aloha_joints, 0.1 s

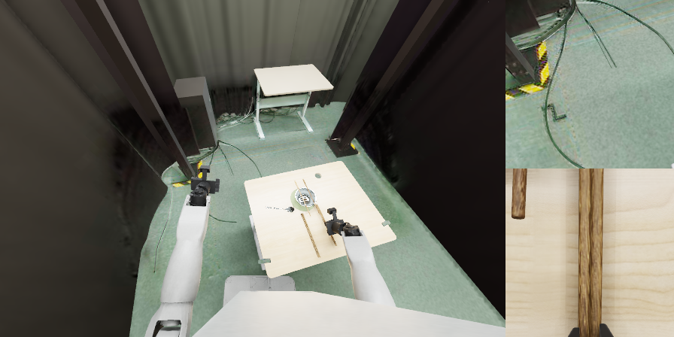R joints 11 -10 -13 73 17 -29 31, 437 -387 33, 48 12 -87, 23 -97 0, 10. L joints -7 8 1 -98 -1 39 0, 590 295 274, 79 10 -61, 0 -99 -15, 89. Torso joints -135. Base. Camera 159 59 999, 57 0 -82, 0 -100 1
[-0.118, 0.136, 0.019, -1.710, -0.019, 0.687, 0.000, 0.99, 0.190, -0.172, -0.223, 1.275, 0.290, -0.499, 0.544, 0.11, -0.135, 0.000, 0.000, 0.000]

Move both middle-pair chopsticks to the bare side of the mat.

[-0.118, 0.136, 0.019, -1.710, -0.019, 0.687, 0.000, 0.99, 0.126, -0.191, -0.222, 1.213, 0.292, -0.499, 0.552, 0.00, -0.135, 0.000, 0.000, 0.000]
